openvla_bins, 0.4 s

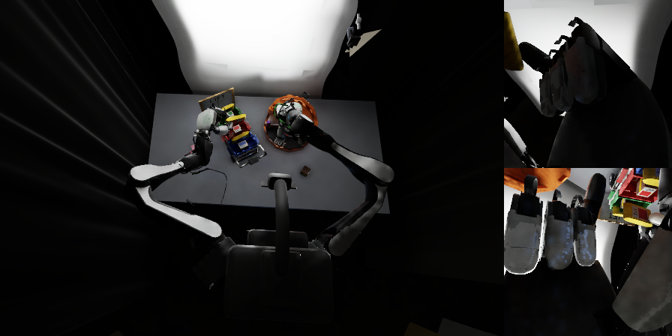R 119 -148 1042, -43 47 77, -9 83 -56, 53, tips 29 115 76, 32 37 83, 25 75 10, 40 75 -2, 55 74 -17. L -99 -211 1119, 94 -31 13, -32 -94 10, 16, tips 35 -94 68, 35 -51 70, 16 -73 11, 30 -72 -4, 44 -72 -18. Camera 1192, 2 -31 -95

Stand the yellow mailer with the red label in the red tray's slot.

126 128 128 128 128 127 161 128 128 128 128 128 128 128 128 128 128 128 128 128 128 128 117 130 152 105 131 104 0 128 128 128 128 128 128 128 128 128 128 128 128 128 128 128
